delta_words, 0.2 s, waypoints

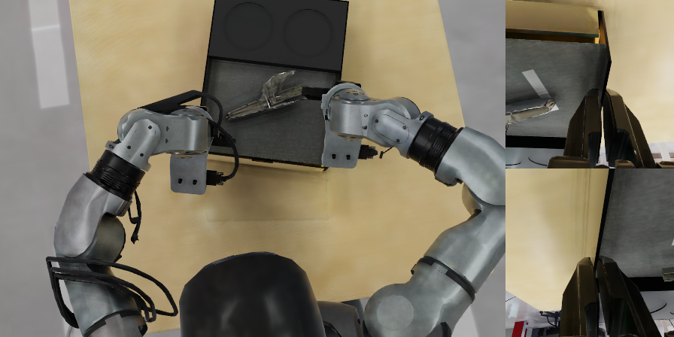R 130 886 247, 4 92 38, -100 0 9, 3. L -82 888 205, 0 96 28, -100 -2 8, 3. Camera 968, 0 99 15, 100 0 0

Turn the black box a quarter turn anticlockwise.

R left 7 away 6 ccw 13 tipright 1 close 3 L right 9 up 1 near 44 tipnear 7 ccw 13 tipright 1 close 3
